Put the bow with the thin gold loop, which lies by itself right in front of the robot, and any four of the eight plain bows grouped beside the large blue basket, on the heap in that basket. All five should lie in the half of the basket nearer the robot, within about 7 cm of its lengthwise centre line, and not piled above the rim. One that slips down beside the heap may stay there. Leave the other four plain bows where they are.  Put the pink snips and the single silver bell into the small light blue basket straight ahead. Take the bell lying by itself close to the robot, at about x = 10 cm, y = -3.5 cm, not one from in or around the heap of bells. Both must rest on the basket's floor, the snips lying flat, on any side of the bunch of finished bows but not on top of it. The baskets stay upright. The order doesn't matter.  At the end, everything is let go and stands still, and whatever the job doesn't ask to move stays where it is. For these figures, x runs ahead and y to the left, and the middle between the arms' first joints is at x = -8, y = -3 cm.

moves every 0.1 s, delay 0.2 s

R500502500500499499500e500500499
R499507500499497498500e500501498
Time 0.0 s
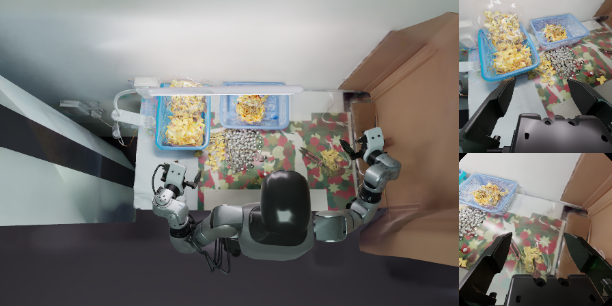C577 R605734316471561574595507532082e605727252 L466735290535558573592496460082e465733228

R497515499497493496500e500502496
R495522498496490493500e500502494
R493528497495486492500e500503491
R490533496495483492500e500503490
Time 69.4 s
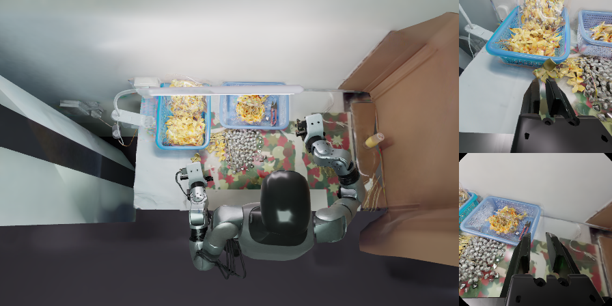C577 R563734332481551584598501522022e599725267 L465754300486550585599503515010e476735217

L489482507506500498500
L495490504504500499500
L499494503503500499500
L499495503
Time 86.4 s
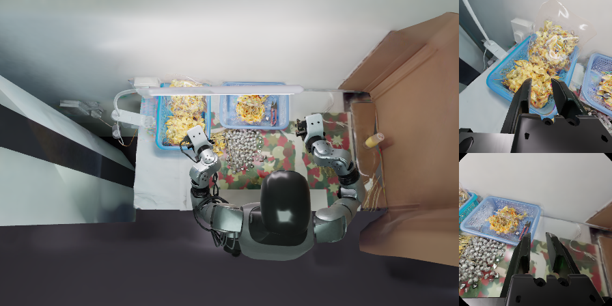C577 R563734332481551584598501522022e599725267 L466745324460550577589500546030e476745257

done
